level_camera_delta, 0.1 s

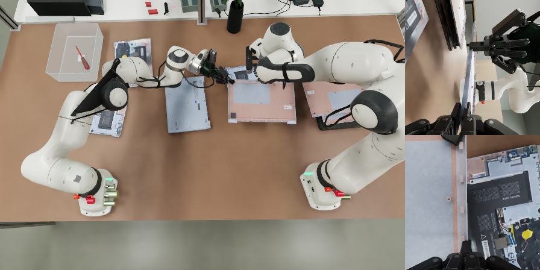R 274 1057 629, -1 100 2, 3 -2 100, 2. L 134 1069 620, 85 3 -52, 1 -100 -4, 9. Camera 1221, -1 95 31, 100 1 0

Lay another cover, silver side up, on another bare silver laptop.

R499499501500500500540 L499500499500500500491
